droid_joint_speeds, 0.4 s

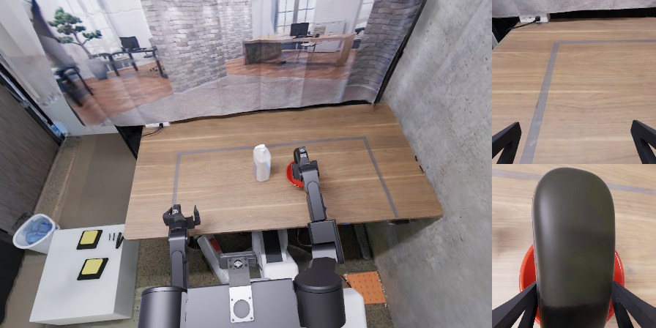R joints -32 20 7 -82 -13 0 72, 585 -321 135, 64 -11 -76, 2 -99 16, 66. L joints -3 -5 2 113 5 0 -41, 440 231 118, 93 0 -36, 0 -100 -1, 99. Camera -85 -20 1224, 55 -3 -83, -9 -100 -2

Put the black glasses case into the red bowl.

[-0.12, -0.03, 0.00, 0.22, 0.03, -0.05, -0.08, 0.75, 0.00, 0.00, 0.00, 0.00, 0.00, 0.00, 0.00, 0.01]
